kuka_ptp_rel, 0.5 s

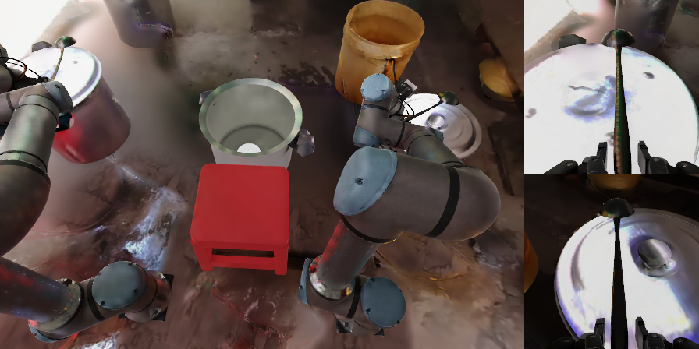R joints 76 -78 113 -155 -119 -144, 596 -477 215, 31 -57 -76, -85 -53 5, 34. L joints 117 -85 102 -146 -103 192, 547 694 338, 64 8 -76, 18 -98 5, 34. Camera -109 -29 996, 50 2 -86, 6 -100 1

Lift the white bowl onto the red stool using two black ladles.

R: PTP_REL {A1 -0.01, A2 0.27, A3 0.25, A4 -0.51, A5 0.01, A6 -0.01}
R: GRIP(30.2)
L: PTP_REL {A1 0.00, A2 0.02, A3 0.03, A4 -0.06, A5 0.00, A6 -0.02}
L: GRIP(31.1)
